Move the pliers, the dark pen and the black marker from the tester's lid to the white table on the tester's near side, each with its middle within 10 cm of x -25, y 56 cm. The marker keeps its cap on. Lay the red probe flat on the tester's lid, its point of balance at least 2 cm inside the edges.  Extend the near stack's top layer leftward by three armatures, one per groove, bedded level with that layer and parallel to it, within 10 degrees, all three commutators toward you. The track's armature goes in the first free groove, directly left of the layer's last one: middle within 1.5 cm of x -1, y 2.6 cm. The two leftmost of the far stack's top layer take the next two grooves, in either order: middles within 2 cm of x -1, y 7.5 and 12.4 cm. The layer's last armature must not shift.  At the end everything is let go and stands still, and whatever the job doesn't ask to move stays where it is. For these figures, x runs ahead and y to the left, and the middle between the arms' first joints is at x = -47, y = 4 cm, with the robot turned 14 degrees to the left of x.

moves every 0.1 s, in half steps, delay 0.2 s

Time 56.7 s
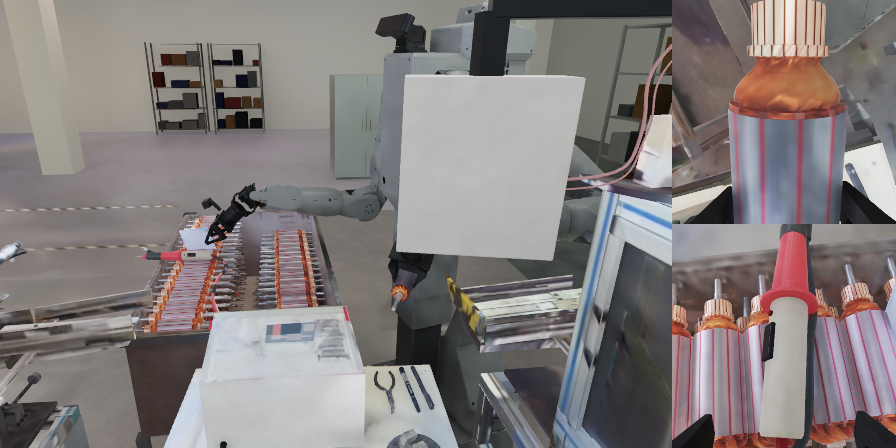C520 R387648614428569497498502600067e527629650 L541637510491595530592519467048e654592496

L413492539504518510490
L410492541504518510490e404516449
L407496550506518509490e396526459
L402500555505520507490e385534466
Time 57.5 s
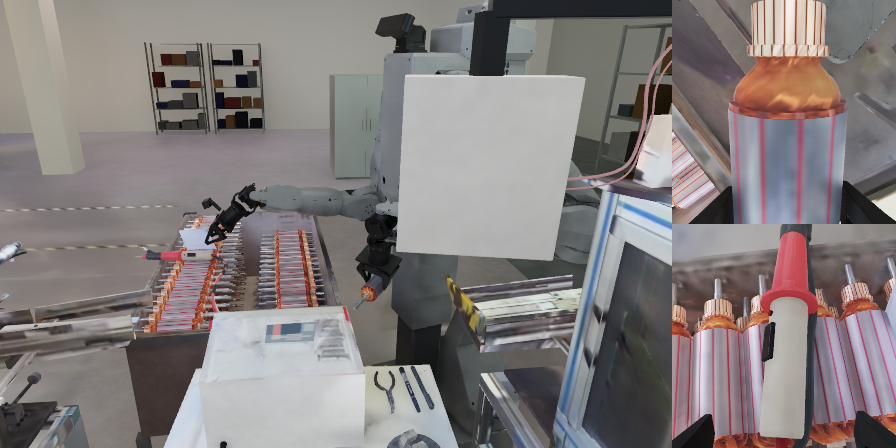C520 R387648614428569497498502600067e527629650 L525646523501595532585516450048e630595481

L372508584509528505490e341554504
L366508587509530505490e333552508
L365508589509532505490e329546510
L383498576507526507490e354526500
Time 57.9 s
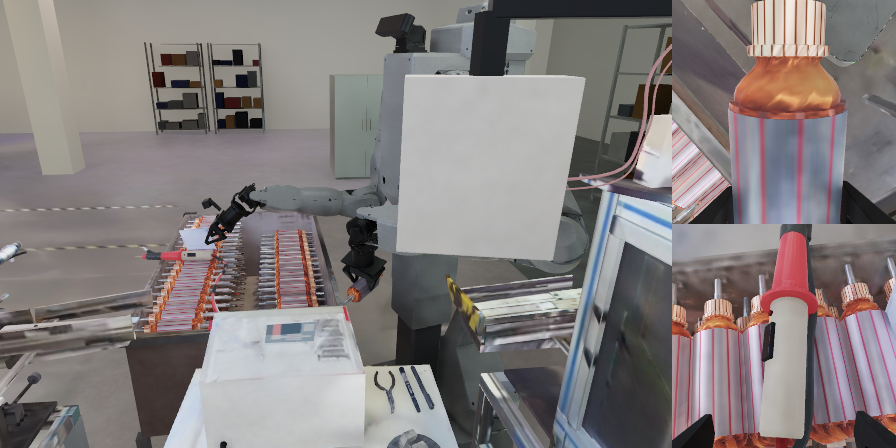C520 R387648614428569497498502600067e527629650 L516650530506594533580515442048e617600481

L380498581509526507490e351524505
L378498583509526507490e347522509
L378500583509526505490e346520515
L376500585509526505490e345518522
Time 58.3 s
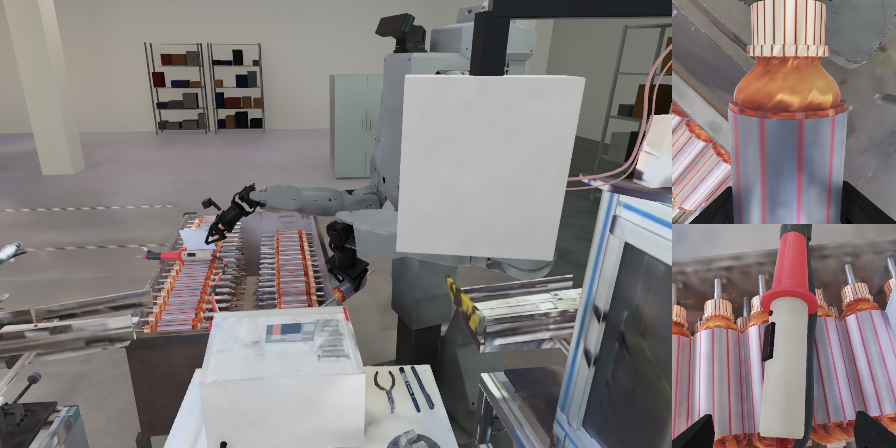C520 R387648614428569497498502600067e527629650 L507655537511594533574515434048e602604482

L377498587509526507490e346512528
L378496585509526507490e353508529
L382494584509524507490e357502532
L386490582511522506490e364498535
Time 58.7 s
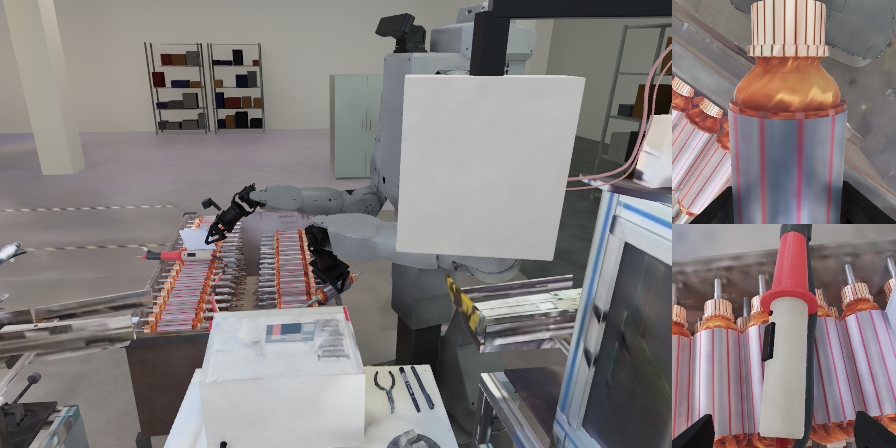C520 R387648614428569497498502600067e527629650 L495661547518593532565513425048e584607485

L393486579511520506490e376492533
L399482576511518506490e386490535
L407478572512516508490
L414480567512514508490
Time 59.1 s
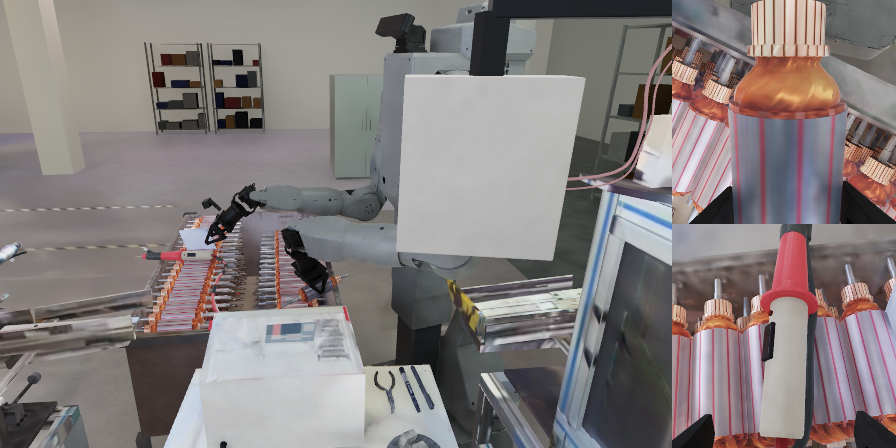C520 R387648614428569497498502600067e527629650 L482667558525592529553512416048e565608492

L420484570511514506490e408478534
L425488575511516504490e404470532
L419482574511516506490
L407474574512516510490
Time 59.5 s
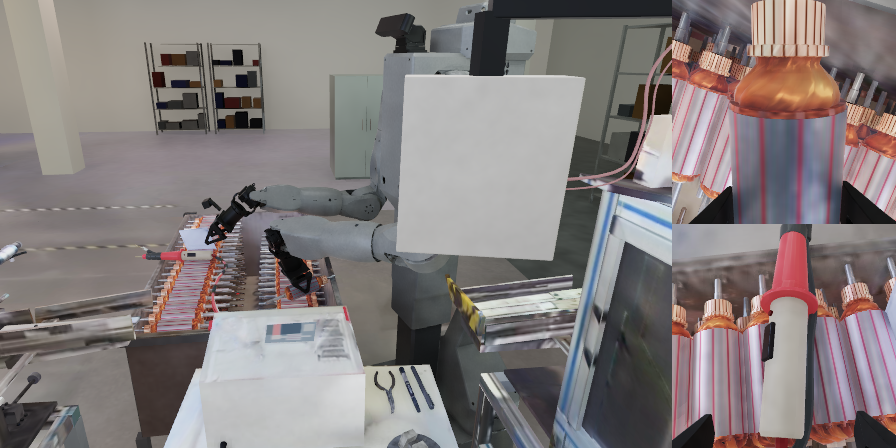C520 R387648614428569497498502600067e527629650 L473672567530591527543512411048e550607499

L412474582512516512490e411470547
L434478578513512508490e422464533
L440476577514514512490
L436474578515516516490
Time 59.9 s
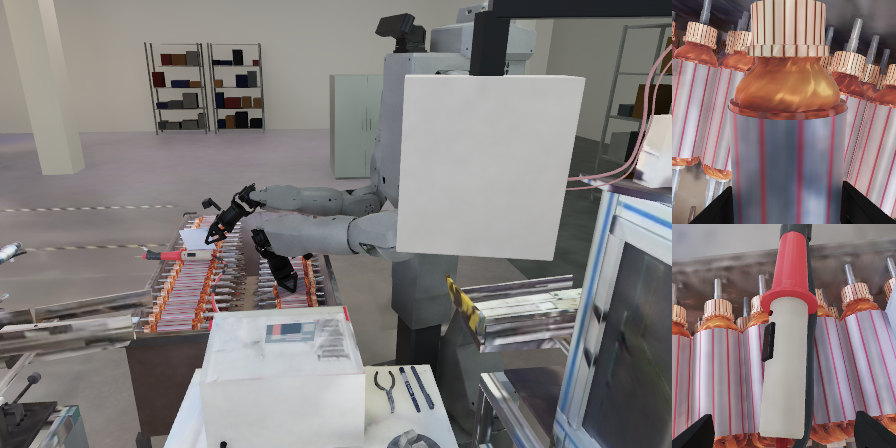C520 R387648614428569497498502600067e527629650 L463676577531592524533514406048e537604507

L459482584514516526490
L490484599521516531490e497500505
L513506589522512523490e506504497
L514526561516508513490
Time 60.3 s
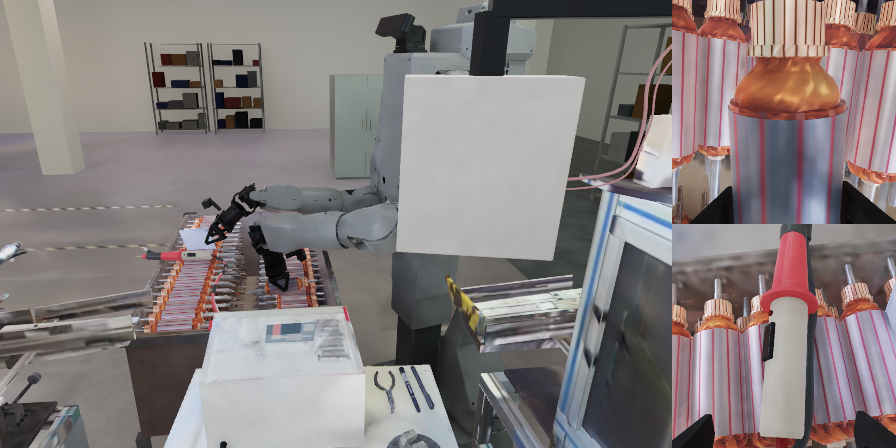C520 R387648614428569497498502600067e527629650 L456678587519595525519521404048e533604513

L495526533510502511490
L488518524511500506490
L488504535515500504490e478482500
L487496543515500504490e469476499
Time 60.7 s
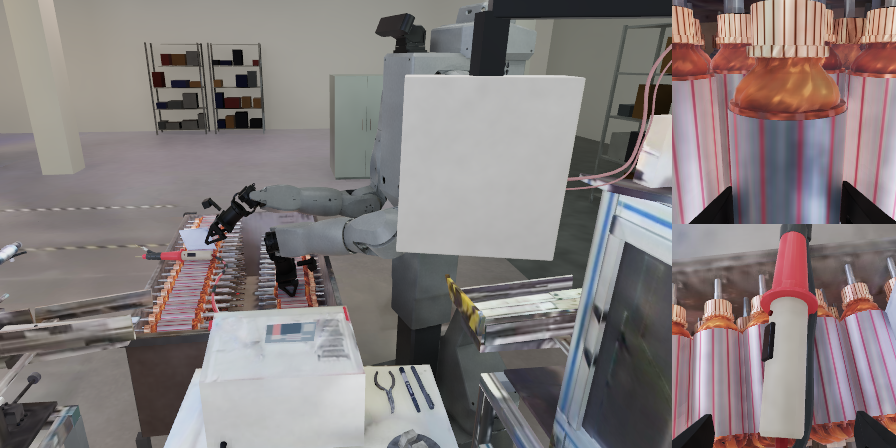C520 R387648614428569497498502600067e527629650 L461689590515596525514523404048e535606513

L480484538513500504490
L481488532511498504490
L486492527509498503490
L489498522508498501490e475480498
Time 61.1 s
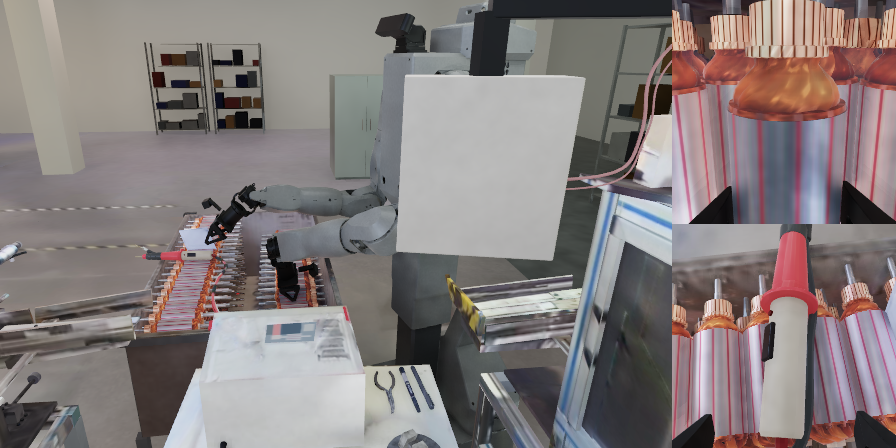C520 R387648614428569497498502600067e527629650 L461692593515595528513526404048e533604513

L493502521508498501490e475478496
L490500516506500501490
L489500506
L491498506
